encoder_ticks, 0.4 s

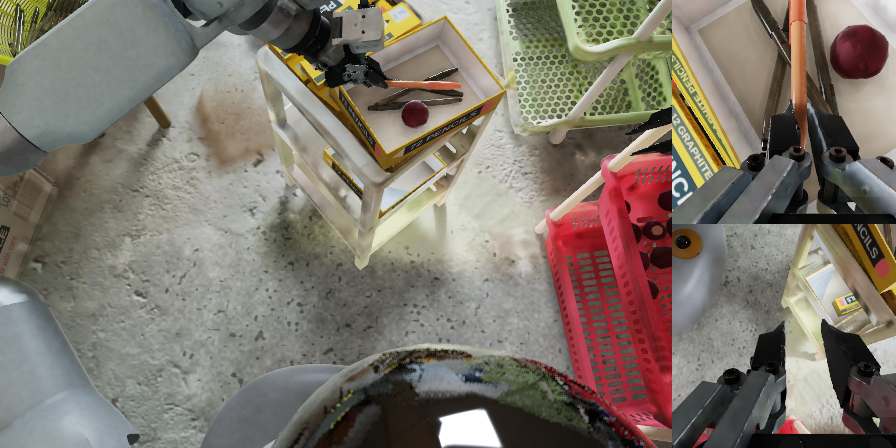R joints -80 -47 34 82 83 26 -82, 433 -280 699, -5 63 -78, 97 23 12, 22. L joints -31 -47 51 -88 -43 38 56, 554 15 595, 15 -62 -77, -99 -7 -13, 8. Camera 115 38 1232, 32 3 -95, 11 -99 0
1137,1516,2435,2984,2988,2342,1109,22,1697,1516,2631,1051,1554,2475,2689,8

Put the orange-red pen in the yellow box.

1137,1516,2435,2984,2988,2342,1109,23,1686,1516,2642,1054,1548,2470,2686,0
